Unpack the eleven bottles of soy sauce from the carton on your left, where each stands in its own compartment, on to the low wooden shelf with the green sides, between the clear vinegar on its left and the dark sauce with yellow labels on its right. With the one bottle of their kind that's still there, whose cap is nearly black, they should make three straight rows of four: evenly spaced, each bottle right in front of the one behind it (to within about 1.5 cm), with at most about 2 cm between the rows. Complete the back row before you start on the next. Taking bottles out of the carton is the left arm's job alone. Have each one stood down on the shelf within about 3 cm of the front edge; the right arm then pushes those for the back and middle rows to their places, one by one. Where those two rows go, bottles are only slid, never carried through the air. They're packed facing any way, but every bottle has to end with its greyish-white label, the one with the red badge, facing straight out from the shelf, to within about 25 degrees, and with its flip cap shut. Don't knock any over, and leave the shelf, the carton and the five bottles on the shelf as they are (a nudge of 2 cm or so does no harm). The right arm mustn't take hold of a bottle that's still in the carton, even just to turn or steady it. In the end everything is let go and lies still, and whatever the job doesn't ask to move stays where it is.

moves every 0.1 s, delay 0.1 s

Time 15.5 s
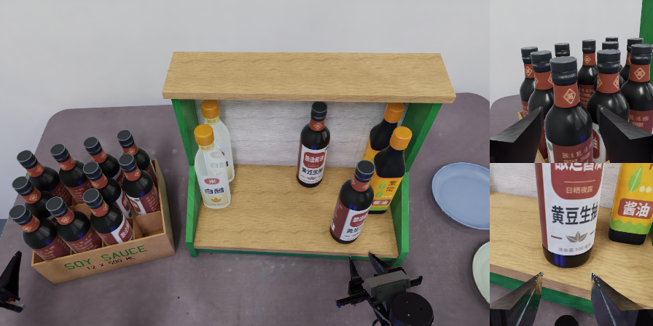C553 R553693333476527593597501524040 L384662325524500597597502476046

L498504500499498496500
L499503500
hold
hold
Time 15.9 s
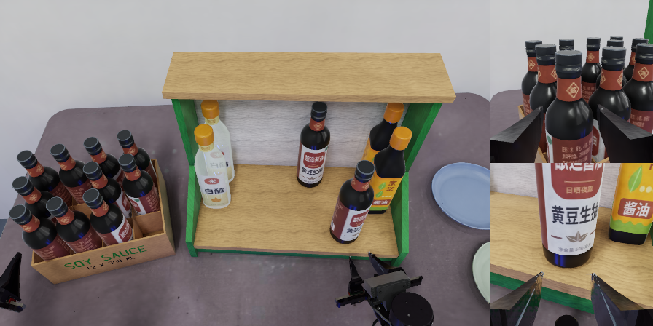C553 R553693333476527593597501524040 L384664325523500597597499477046

hold
hold
R499500503 L501500503500501500500
R499500506 L501500506
R497499516 L503499520500504500500
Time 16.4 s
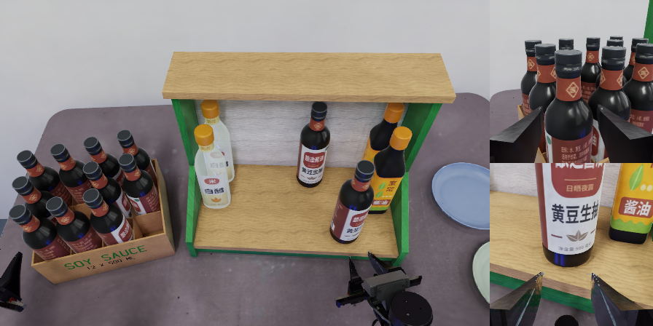C553 R553693334476527593597500524040 L384664325523500597597498477046

R494499524 L505500532500507501500
R493499525 L506500535500507501500
R494499522 L506501533500506501500
R497498518 L505501527500505500500
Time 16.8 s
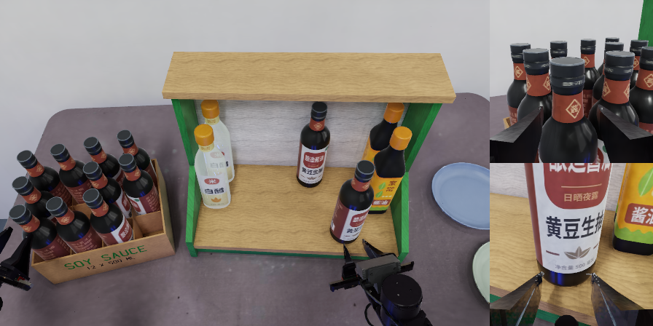C553 R551694343477528593597500524040 L387663338533500595595499467046

R498499514 L505501521500504500500
R499500518500506500500 L503500511500503501464
R500500525500512499500 L501500504500501501464
R502501532500519499500 L500500501500500500478
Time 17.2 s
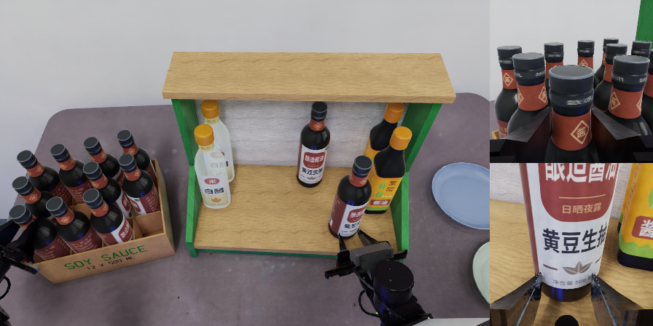C553 R549693350481527594598500520040 L388664343536500593593499464028

R504502535499523500500 L500500501500500500482
R506503535499525500500 L500500501500500500482
R509505534498525500500 L500500501500500500482
R510506530498523499500 L500500501500498500490
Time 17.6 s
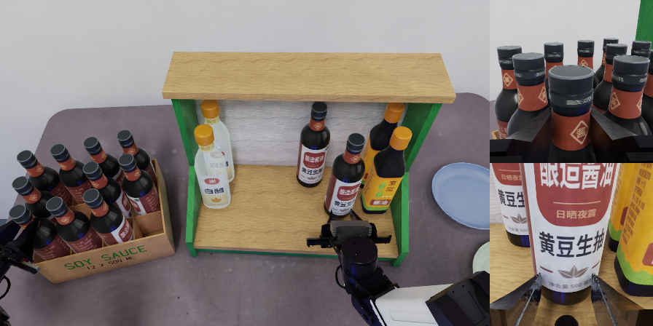C553 R548692364505525597600500495041 L388664343536500593593499464028

R510507526498522499500 L500500500500497500490
R510507523498520499500 L498500500500487500490
R509507522498518499500 L497500501500479500490
R510508518497513499500 L496501501500473500490
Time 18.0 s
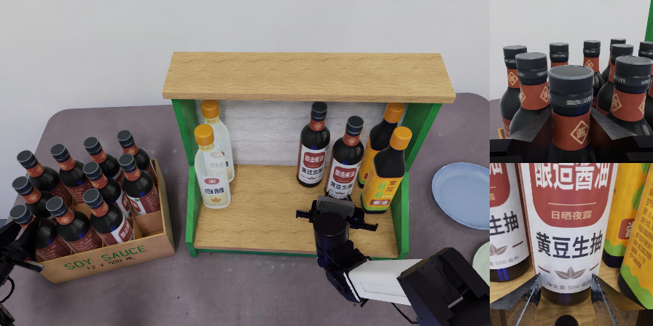C553 R548692374527525593596501472041 L388664343523500597597498477028

R509508515497509499500 L494501500500471501490
R509507513498505499500 L494500500500471501490
R508507513498503499500 L494501500499472501490
R508507513498502499500 L495501499499480501490
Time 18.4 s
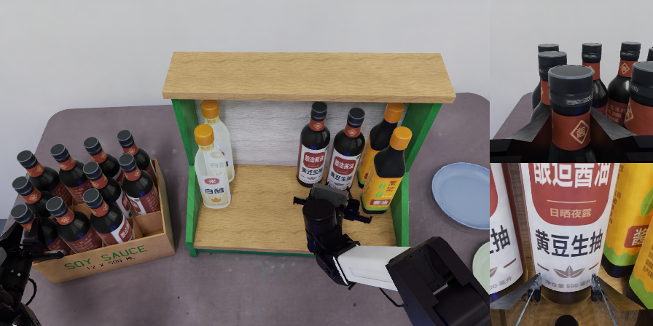C553 R549693379533525591594500466041 L387664344486500599599499514028

R508507513 L496501498499488501490
R507507509 L497501499500495501519
R506507505 L498501499500498501519
R505506501 L499500499500499501514
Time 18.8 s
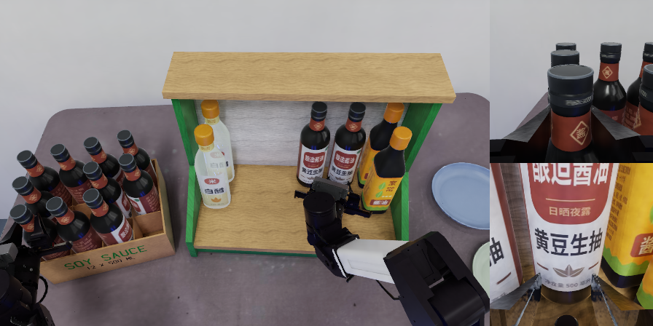C553 R550693382534525591594501465041 L386664344476501597597499524044

R505506499 L501498499
R504506480 L502498499500505501500
R504506461 L502499500500510500500
R500501447 L504499501500520500500
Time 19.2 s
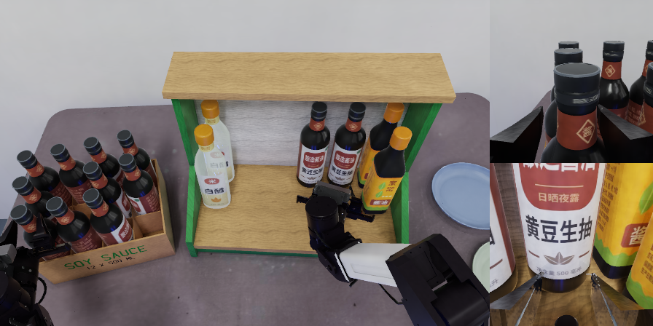C553 R551695374534528590594498465040 L386664343479501598598499521046

R498497441 L505498501501526500500
R500497439 L508497500501530500500
R500498438 L509497499501531500500
R501499440 L508497499501529500500
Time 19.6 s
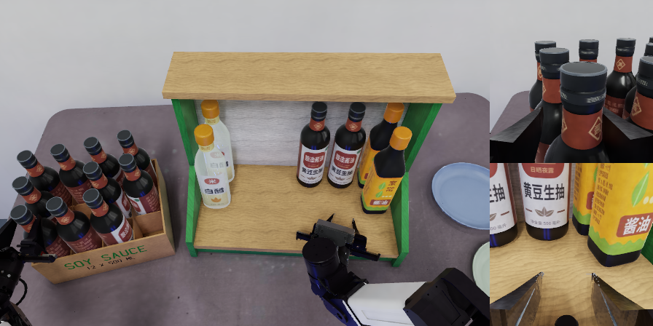C553 R548693350533526591594499466040 L386664344513501599599499487046

R502500443 L508498498501525500500
R503501461 L506499498500516500463
R504502478 L504500498500508500463
R504502490 L500500499500502499477
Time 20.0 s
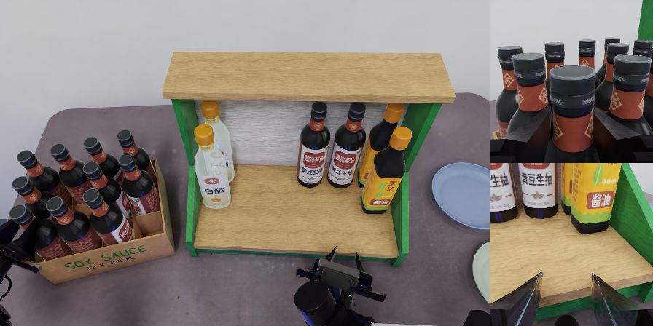C553 R547693335533526591594499466040 L388664344536500593593499464030

R504501496 L499500499500500499482
R503500499 L499500499500499499483
R503500499 L499500499500499500483
R503500499 L498499499
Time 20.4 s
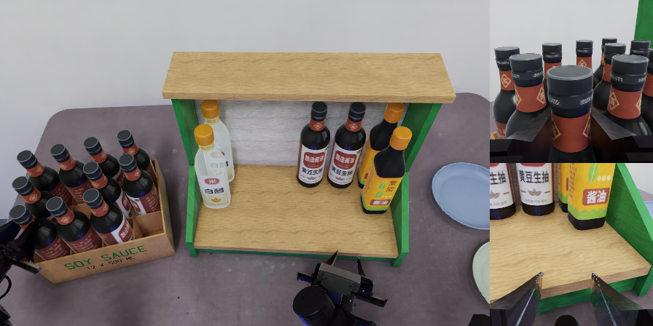C553 R548693334533526591594500466040 L389664343537500593593500463028

R502500500 L498497500
L499485500501500502490
L499474500503500504490
L501456500504501505490
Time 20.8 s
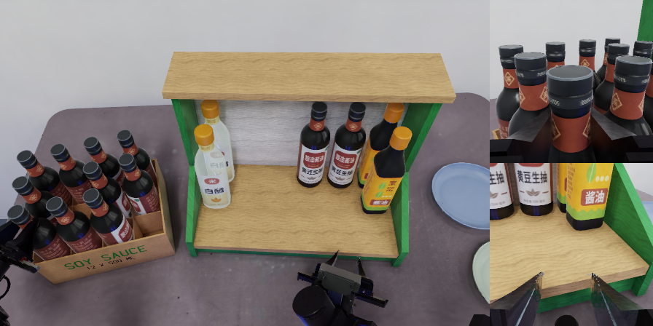C553 R548693333534526590594499465040 L387663343534501594594495466028

L503439500505502507490
L504431500505502507490
L504434500504502505490
L504444499503501504490
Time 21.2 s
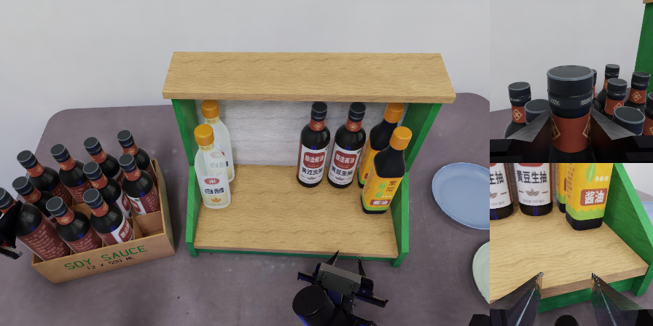C553 R548693334534526590594499465040 L387644344535501594594496465028

L504451499503501504490
L504465498503501505490
L504475498504502506490
L504481498505501507490
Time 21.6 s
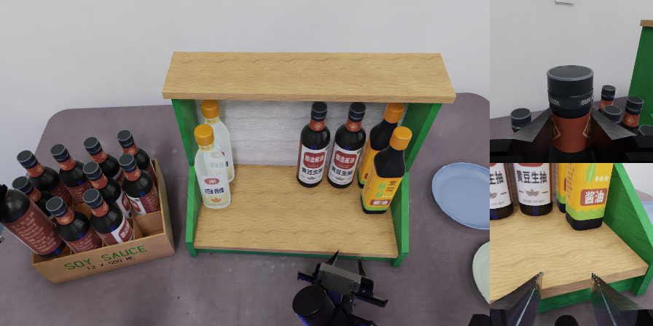C553 R548693334534526590594499465040 L387636344535502594594493465028

L504481499505501508490
L504481499506501508490
L505481499506502508490
L505481499506502509490
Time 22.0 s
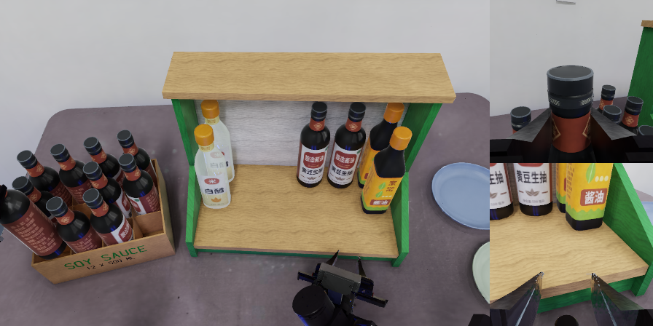C553 R548693334534526590594499465040 L387635344535501594594493465028

L504485499504501507490
L504490499503501504490
L502496500
hold
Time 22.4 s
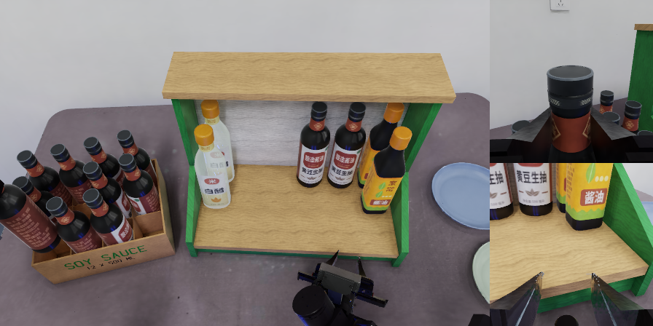C553 R548693334534526590594499465040 L388632344537499593593500463028

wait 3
L500500499
hold
L504500490500497500490
L507499481500495500490
